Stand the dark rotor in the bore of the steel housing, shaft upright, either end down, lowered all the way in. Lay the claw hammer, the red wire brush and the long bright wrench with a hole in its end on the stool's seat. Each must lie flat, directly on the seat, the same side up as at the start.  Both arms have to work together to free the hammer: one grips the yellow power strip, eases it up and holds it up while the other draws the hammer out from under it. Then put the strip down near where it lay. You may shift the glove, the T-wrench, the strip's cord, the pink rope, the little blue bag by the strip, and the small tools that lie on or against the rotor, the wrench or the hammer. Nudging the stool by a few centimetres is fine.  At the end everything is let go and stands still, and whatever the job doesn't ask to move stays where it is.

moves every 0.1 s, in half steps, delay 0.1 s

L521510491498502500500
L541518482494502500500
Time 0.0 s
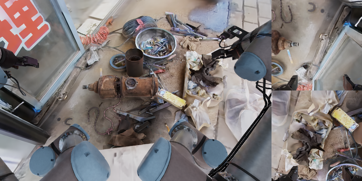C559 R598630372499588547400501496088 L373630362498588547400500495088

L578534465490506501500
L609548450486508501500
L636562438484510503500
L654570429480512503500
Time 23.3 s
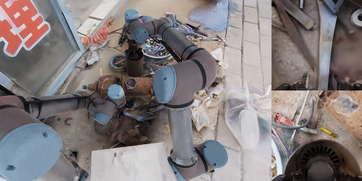C559 R495694435503600497426500433059 L475730348503599510470510405050

R500510498 L496502500500506500460
R500508498 L496502500500502500460
R498506498 L496502500
R498506500 L496502500500500500460
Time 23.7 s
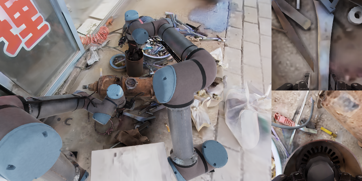C559 R495695435503600497426500433059 L474730348504599509468510406037

R498504500 L498502502500500500471
R498504500 L498502500500500500471
L498502500500500500471
hold
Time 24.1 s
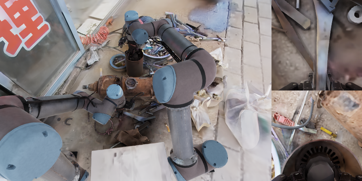C559 R494695435503600497426500433059 L474730348504599509468510406029

hold
hold
R500498500502500500514 L484496503
R500496500502500500509 L469488508
R500496500502500500509 L446472505
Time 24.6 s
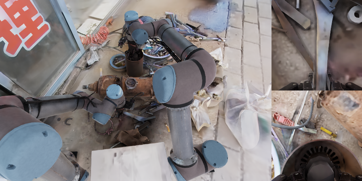C559 R494695435503600497426500433059 L474730348504599509468510406029

R502498500500500500509 L430458502
R502498498500500500505 L447414489498496502490
R502504496 L467374476498494502490
R502482496 L492338465496490502490
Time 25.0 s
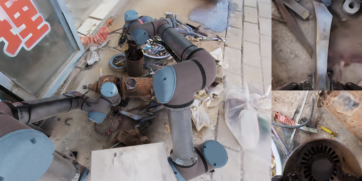C559 R494694435503600498426501433068 L467725348503600509468510406029

R502460498 L510310461496490502490
R502424500 L521296455494488502490
R500392502 L525290451494488502490
R530386494500504504493 L529288444494488504490
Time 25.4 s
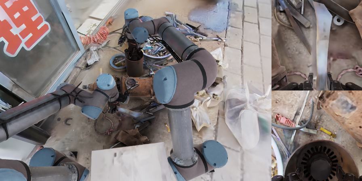C559 R494691435503600497426500433068 L467704344502600507472507404029

R561388486502508508493 L532288438494488504490
R608420474503516516482 L543302416496486502490
R642450466505520520482 L552316397496484502490
R669480458505524524477 L566348370498482502490
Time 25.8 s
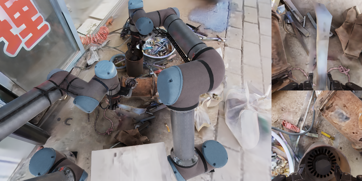C559 R501678433500600498424498435061 L472680337501600504477504403029

R681496455504528526478 L575378346500482500490
R681518453504528526479 L584414329502482500490
R677536452504530526479 L589440317504482500490
R651572459506528526486 L589460309504480500490
